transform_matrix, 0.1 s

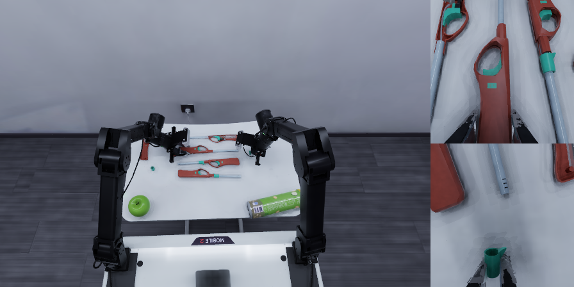R 403 -188 33, 7 24 -97, 97 -25 1, 13. L 440 98 14, -1 -73 -69, -100 2 -1, 30. Camera -96 -13 996, 50 -1 -87, -4 -100 -1
right matrix: 0.241 0.968 0.070 0.403 0.938 -0.251 0.240 -0.188 0.250 0.008 -0.968 0.033; gripper: 0.013
left matrix: -0.015 -1.000 -0.008 0.440 -0.688 0.016 -0.725 0.098 0.725 -0.005 -0.688 0.014; gripper: 0.030

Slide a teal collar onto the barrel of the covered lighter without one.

right matrix: 0.137 0.990 0.039 0.414 0.956 -0.143 0.256 -0.169 0.259 0.003 -0.966 0.031; gripper: 0.000
left matrix: -0.015 -1.000 -0.010 0.439 -0.696 0.017 -0.718 0.099 0.718 -0.004 -0.696 0.012; gripper: 0.016
